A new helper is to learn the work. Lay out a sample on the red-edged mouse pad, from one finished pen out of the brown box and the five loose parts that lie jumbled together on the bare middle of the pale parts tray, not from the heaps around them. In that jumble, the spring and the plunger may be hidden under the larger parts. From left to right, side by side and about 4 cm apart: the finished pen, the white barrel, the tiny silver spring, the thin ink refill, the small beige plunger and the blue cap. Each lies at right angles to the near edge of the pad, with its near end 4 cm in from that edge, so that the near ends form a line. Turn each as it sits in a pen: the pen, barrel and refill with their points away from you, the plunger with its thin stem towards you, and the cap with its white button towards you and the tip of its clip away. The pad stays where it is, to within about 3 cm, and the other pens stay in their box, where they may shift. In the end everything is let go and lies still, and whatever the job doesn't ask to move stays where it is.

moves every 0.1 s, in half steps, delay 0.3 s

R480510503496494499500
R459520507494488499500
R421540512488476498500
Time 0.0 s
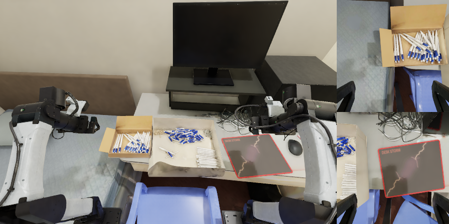C545 R594626347503589546600498497098 L406624352503587550600499495098

R398554519483470496500
R380562526481466494500
R375568533479466493500
R373570533479466493500
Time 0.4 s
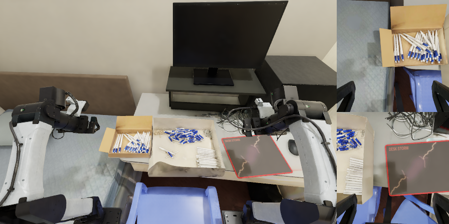C545 R582631347497591540599498511098 L406624352503587550600499495098

R371570533481466492500
R367568534488464498495
R363566534492464503495
R362560538504464512492 L506518513502498500495
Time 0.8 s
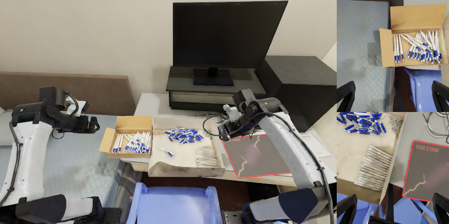C545 R559643351492596526594498535098 L406624352503587550600499495098

R356558539511462521492 L512538527502498500495
R358554539516464528492 L519574554506494499492
R358548539521462536492 L526590575512490498492
R358544543525462539492 L531602597518486498492
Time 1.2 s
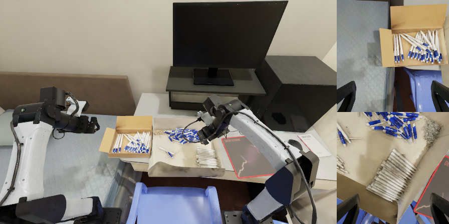C545 R536656355484597520583502555086 L407629353504588548600498495093

R356542543528462541492 L531602613524482499492
R350538544528460541492 L531604625528480498492
R348538544528460543492 L529610629528478496492
R348536544530460542492 L521600614522480497492
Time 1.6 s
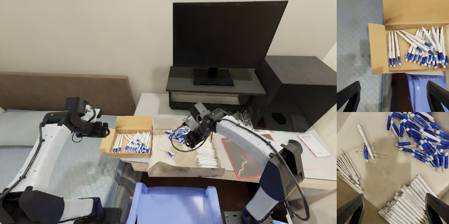C545 R519664358469592523573508568076 L413647361504588547600497497082

R350534540530458544492 L515586599518482498492
R367538534525464537492 L510568575512486500492
R387544527518468532492 L505562554506490501492
R422550518511476521492 L502564532498492502492
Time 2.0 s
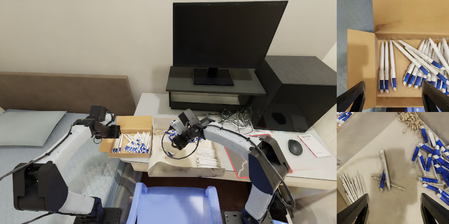C545 R499673362450583525558511580064 L418668375502587549600496503070

R449558509504482512492 L500572518490494501492
R468552502499488506492 L499570508486494502492
R477550497496490503492 L498564502486496502492
R481534496496492503492 L498540500492496503492
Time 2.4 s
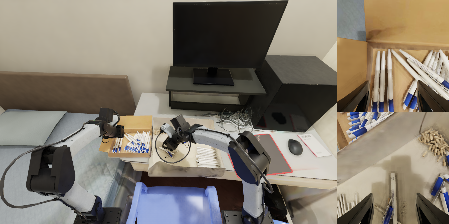C545 R488683366440577522548513587052 L418679381500588548600496506058

R483520494498494502492 L500520502496498503492
R483506496501494504492 L500508502498498502492
R483500496501494504492 L500508500498498502492
R485500496501494504492 L500508500498498502492
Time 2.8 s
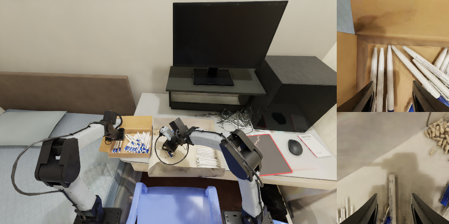C545 R487689366440578519547515587040 L418686381500591542600497507045

R485502496501494504492 L498508500498498502492
R485502496501494504492 L498508500498498502492
R485500496501494504495 L500508500498498502492
R485500496501494504500 L498508500500498502492
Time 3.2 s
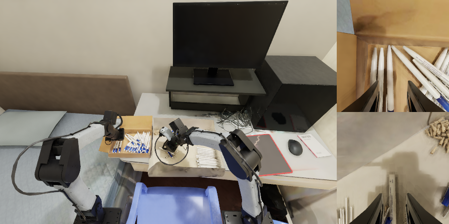C545 R487689366440578519547515587028 L418686381500591542600497507033

R485500496501494504500 L498508500498498502492
R486500498501494504500 L500508500498498502494
R485500496501494504500 L500508500
R486502498501494504500 L498508500
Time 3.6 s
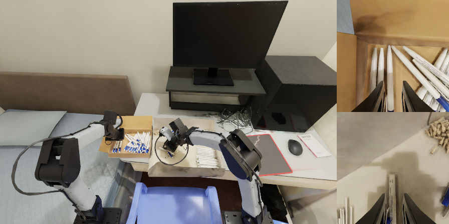C545 R487689366440578519547515587024 L418686381500591542600497507021

R486502498503496504500 L498508500
R488502500 L498508500
R488502500 L498508500
R490504499 L498508500
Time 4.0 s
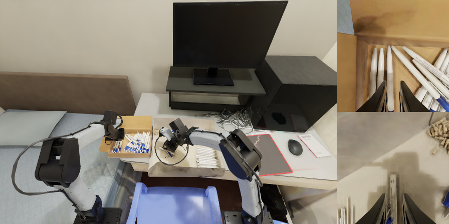C545 R486689365440577519546515587024 L418686381500591542600497507019

R492504499 L500506500
R492504499
R492504497
R492506497
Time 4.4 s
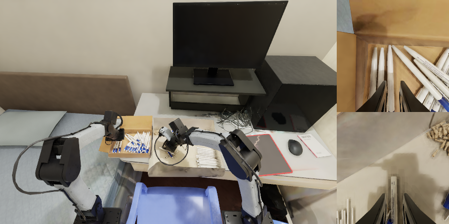C545 R486689366439577519546515588024 L418687381499591541600498507019

R492506497
R492504499
R492506497
R494506497
R494506497
R495516495498496500500 L499512494498500500500
R499528492496494499500 L498524488494500501500
R501538490494494499500 L498536482490500499500
R501542490494494499500 L497544476486500500500
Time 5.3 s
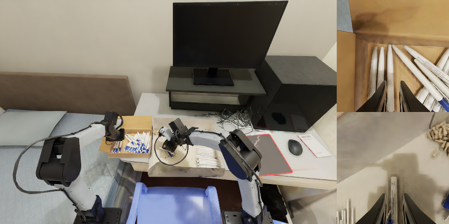C545 R486689366439577519546514588023 L418687381498591541600498508019

R501536490494496499500 L497538478488500500500
R499528494 L498532482490500499500
R499524496496498499500 L498528484492500501500
R499524496 L498528484492500499500
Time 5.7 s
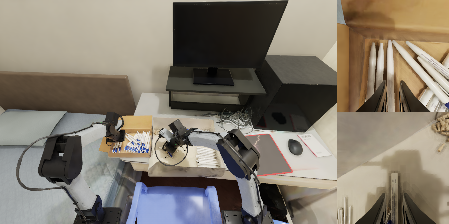C545 R486693364440578516545516588023 L418692379498593537600499508019

R499522496 L498524484492500501500
R499522496 L498522486492500501500
R499524496496498499500 L498522486492500499500
R499526496 L498526486492500499500
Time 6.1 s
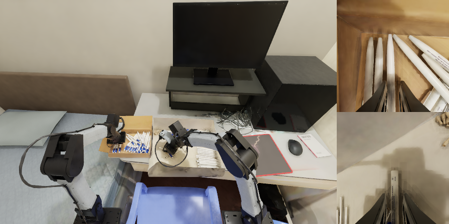C545 R487695364441579515545517588023 L418695378498594534600499508019

R499526496 L498524486492500499500
R501522496 L498522486492500499500
R501522496496498499500 L498522484492500499500
R501522494494498499500 L498522484492500499500
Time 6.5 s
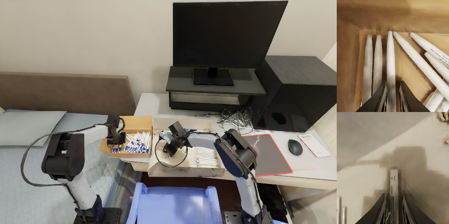C545 R486696364441579515545517588023 L418696378498594534600500508019

R501522494494498497500 L498524484492500499500
R503522494494498497500 L498522484492500499500
R503522494496498497500 L498524484492500499500
R503522494496498497500 L498522484492500499500
R503522494494498497500 L498522484492500499500
R503522494494498497500 L498522484492500499500
R503522496494498497500 L498522484492500499500
R503522494494498497500 L498524484492500499500
R503522494494498497500 L498522484492500499500
R503522494494498497500 L500522484492500499500
R503522494494498497495 L500522484492500499495
R503522496494498497495 L500522484492500499495
R503522494494498497492 L500522484492500499493
R505522491496500497492 L500522482490500499494
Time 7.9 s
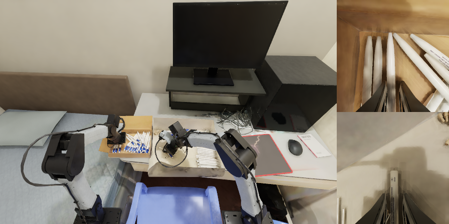C545 R486696364440579515544517588021 L418696379497594534600500508016

R507522491495500495493 L501522480490500499495
R509520491493500495495 L501522480490500499495
R509520491493500495495 L501522480490500499495
R509520491493500495495 L501522480490500499495
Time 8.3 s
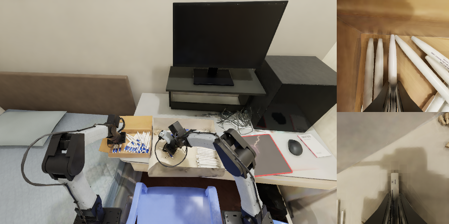C545 R485696365440578515544517588011 L418696379497594535600500508009

R509520491493500495495 L499522480490500499506
R509520491493500495495 L499522480490500499500
R507498493498500498506 L500500482496500499500
R505478495502500502500 L500480486502500498500
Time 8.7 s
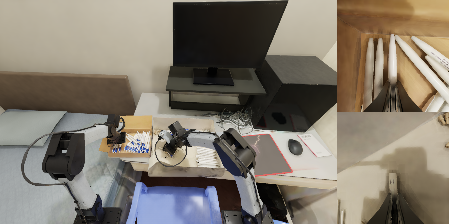C545 R485696365439578515544517588009 L418696379497594535600500508009

R502452498507500505500 L501452492512500496500
R500426500511500509500 L503426496518500498500
R504402501515500510500 L504400503526502497500
R505376507522500511500 L506376517534500496500
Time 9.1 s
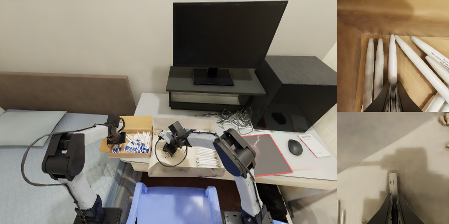C545 R486696364439578514543518588009 L418695378497594535600500508009

R531362508525500505500 L516368518533502490500
R558360509524498495500 L530370510528504484500
R599374501519498479500 L564362496514510470500
R633388499518498465500 L595348488507516459500
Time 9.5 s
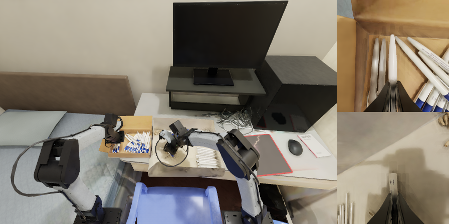C545 R487690362439578514543517589009 L418686378498590543600498509009

R649394495514496456500 L622334474499522448500
R654396488514494452500 L631334457492524441500
R657398481514492450500 L638346442485524435500
R664404474511492448500 L642354433481524434500
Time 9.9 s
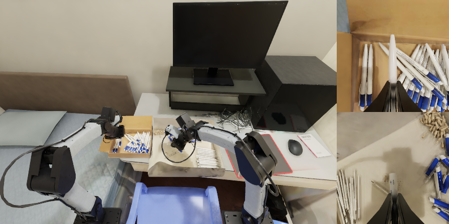C545 R504678362451586516543508590009 L428670378514589544599483503009

R670410474509492448500 L656374429480524428500
R674414473510492450500 L667392432480522424500
R678426473506490457500 L673418437481518418500
R680432470505490463500 L677426447485516413500
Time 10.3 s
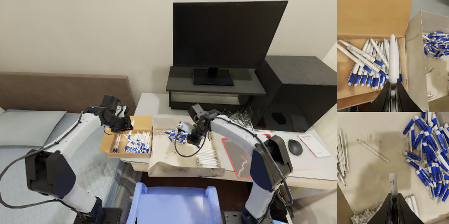C545 R527669360473595515541498591009 L449653373544583534589455495009

R678444473507488473500 L680432458490512411500
R672454473508486481500 L681420466496510408500
R664476474515480494500 L684402476503510403500
R656498473521476505500 L683388482507508400500
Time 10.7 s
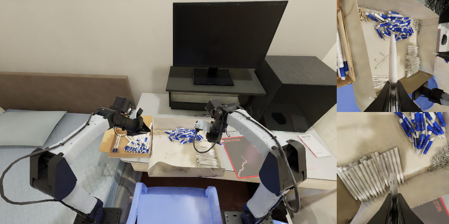C545 R554663358491599511540493592009 L475653363572568516569427500009

R625512484529472520500 L672384490507508402500
R595514504542468531500 L660388491506508406500
R563514520549466538500 L624388492510506420500
R548512526554466539500 L591384490513504430500
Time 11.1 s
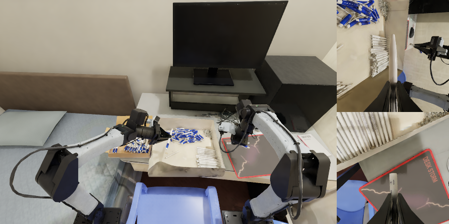C545 R583666352489599510539495592009 L502654357592539510538408507009

R540516529554468539500 L546382498517500447500
R536528528548470540500 L517390504521498461500
R521540521533476536500 L503406506520498471500
R508540515522480531500 L500424502517498480500
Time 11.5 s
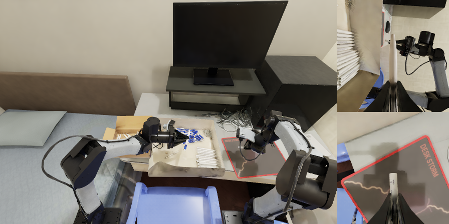C545 R597674352465590525533486594009 L520651355599513506512401511009

R495538511511486525500 L498434502516498484500
R489538506503490522500 L498440502516498486500
R488534504498496516500 L498440500516498486500
R492530501496498513500 L498442500516500486500
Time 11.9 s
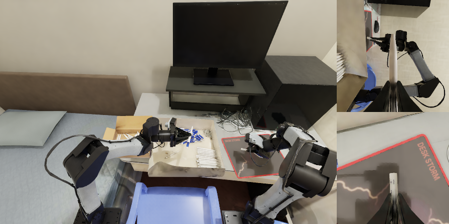C545 R599685353448582525528488595009 L521648355599508506507401510009

R497510504501500506500 L498442500516500486500
R499494504 L498442500516500486500
R501482508508502501500 L498444500517498488500
R501480506508502501500 L498444500517498488500
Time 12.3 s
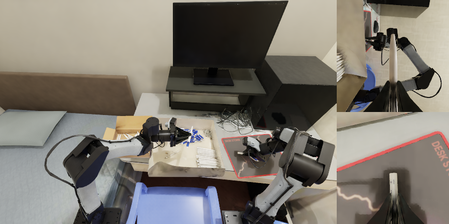C545 R598693352442579519527496596009 L521647355599508507507401509009

R501480506508502501500 L498446500517498488500
R501480506508502501500 L498444500517500488500
R501480506508502501500 L496446501517500488500
R501480506508502499500 L498444500517500488500
R501480506508502499500 L498444500517498488500
R501480506506502499500 L498444500517498488500
R501480504506502501500 L498444500517498488500
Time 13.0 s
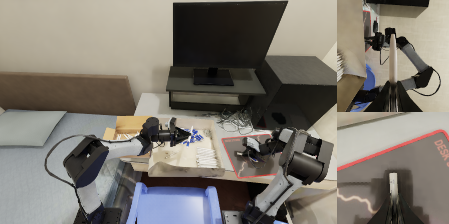C545 R598693352442579520527496596009 L521647355600507507507401509009

R501480504506502501500 L498446500517500488500
R501480504506502501500 L498444500517500488500
R500500500500500500500 L500500500500500500500
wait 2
L498480500
R500494502 L498462500509500493500
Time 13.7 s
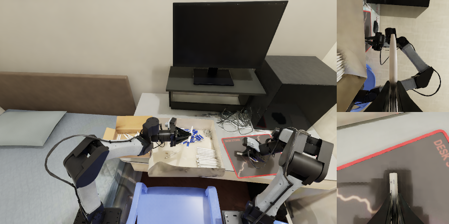C545 R598693352442579520527496596009 L521650355599509507508401511009

R500494502 L498460500509500493500
R500494502 L498460500509500493500
R519490504504508499500 L500460500509500493500
R537486507506516499500 L500460500509500493500
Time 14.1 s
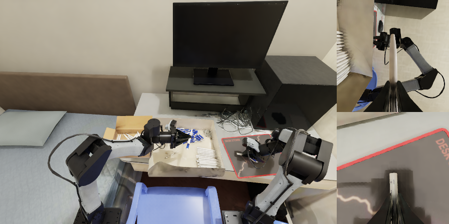C545 R598693352442579520527496596009 L521652355599511506510401514009

R548484510506522499500 L500460500509500493500
R550480516508524499500 L500460500509500493500
R534490514504518501500 L500460500509500493500
R517500510501510504500 L500460500509500493500
R506512503497506506500 L498462500509500493500
R504520501493504509500 L500468500509500493500
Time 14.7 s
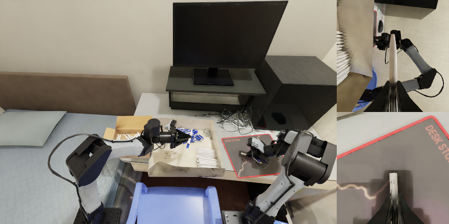C545 R605693352444579526537495593009 L521652355599511506510401513009

R504522497493504509500 L500478502507500495500
R504520497493504509500 L502486502506500497500
R502510498495502507500 L502488502
R502506500 L502488502
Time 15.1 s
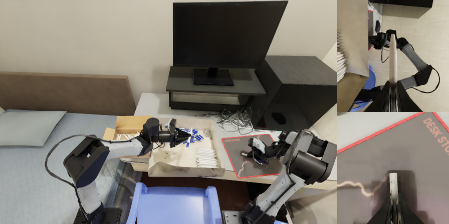C545 R606696352442578525538499592009 L521649355599509507508401511009

R502506498496502503519 L502488502
R502506498498502502519 L502488502
R502506498498500500512 L502488502
R502504500 L500488502
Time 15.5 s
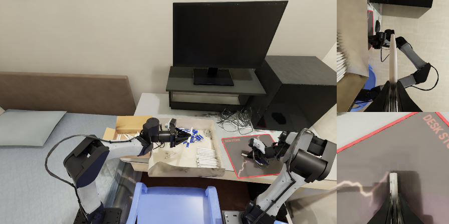C545 R606697352440577524539501592021 L521649355599509507508401511009

R502504500 L500492502
R502504500 L500494500
R506484503505500495500 L500496500
R509464507511500491500
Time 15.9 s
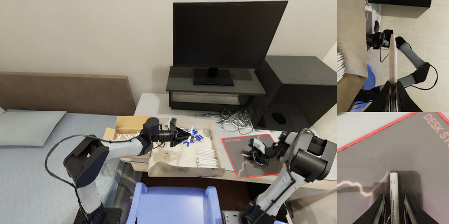C545 R606697352440576524539501592027 L521648355599508507508401510009

R510448513508502469500
R509432519505504447500
R504440518492506424500
R496462517479510414500
R503488508473516421500
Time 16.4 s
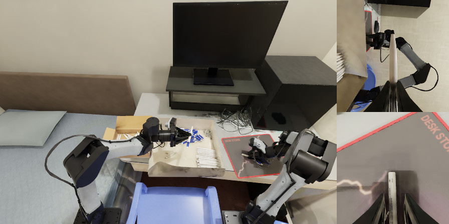C545 R607693353448581527539495592027 L521648355599508507508401510009

R518502500473522429500
R529500494480524440500
R532494496487522447500
R528488498494548467500
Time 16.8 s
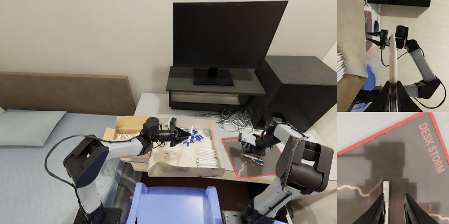C545 R601688356480596517533491594027 L521648355599508507508401510009

R520484501500574482500
R518482502503612496500
R514482502506638503500
R511482505509656507500
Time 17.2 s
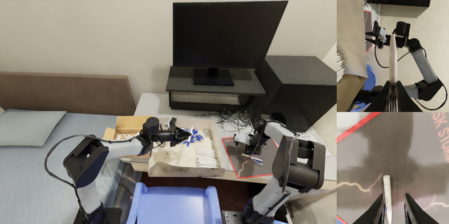C545 R604690355498600509547493588027 L521648355599508507507401509009

R509482505511664511500
R509482505511668511500
R507482505511670511500
R506482503512672513500
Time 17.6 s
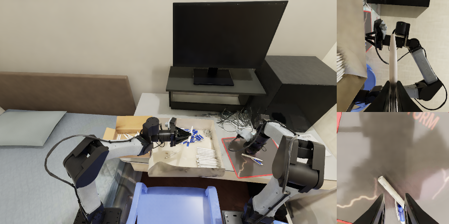C545 R605690355500600509592496539027 L521648355599508507507401509009

R506482503512672513500
R506482503510672513500
R506482503510672513500
R506482503510674513500
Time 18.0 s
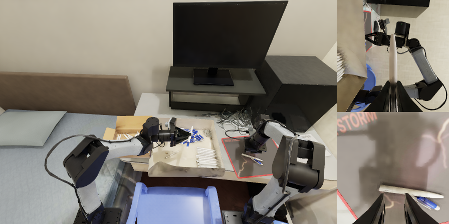C545 R606690355501600509592503461027 L521648355599508507507401509009

R507482505512674513500
R507482505512672513500
R507482505511670511500
R506496501505624505500
